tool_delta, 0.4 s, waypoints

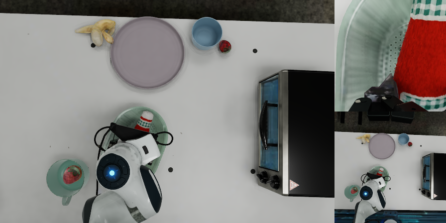R -77 957 -29, 4 99 11, 93 0 -36, 65. Camera 1013, 3 100 9, 100 -3 0

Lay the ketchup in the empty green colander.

R501498505500500500518
